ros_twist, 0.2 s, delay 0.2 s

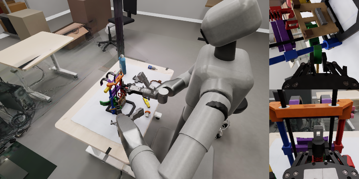R 459 19 207, 100 5 -6, 5 -100 -1, 22. L 442 137 124, 58 -67 -47, -34 33 -88, 14. Camera 95 614 844, 32 -65 -69, -90 -44 0

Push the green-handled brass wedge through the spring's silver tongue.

right_twist: {linear: {x: 0.022, y: -0.002, z: -0.001}, angular: {x: -0.03, y: -0.12, z: 0.05}}
right_gripper: {position: 0.000}
left_twist: {linear: {x: 0.000, y: 0.000, z: 0.000}, angular: {x: 0.00, y: 0.00, z: 0.00}}
left_gripper: {position: 0.000}
